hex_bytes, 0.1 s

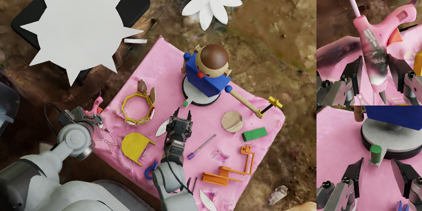R 97 1214 303, 23 51 83, 96 0 -27, 41. L -233 1223 266, 5 93 37, 77 -27 58, 33. Camera 1275, 0 97 26, 100 0 0

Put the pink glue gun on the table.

8008008008008008009A77527C97DE7DF7FC841FFF
